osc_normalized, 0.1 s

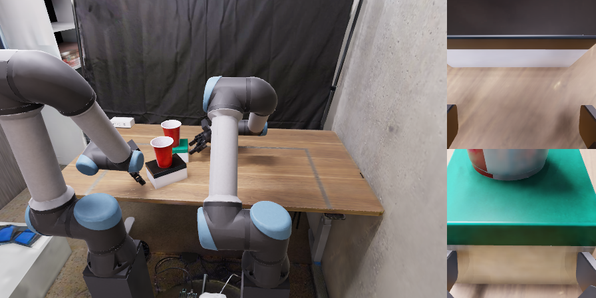R 650 106 50, -15 82 -56, 98 18 -1, 85. L 371 282 54, 24 -33 -92, -80 -60 0, 85. Camera -541 -154 757, 86 6 -51, 7 -100 0

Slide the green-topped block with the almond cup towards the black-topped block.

[0.001, 0.009, 0.031, -0.005, 0.004, 0.013, -1.00, 0.000, 0.000, 0.000, 0.000, 0.000, 0.000, -1.00]
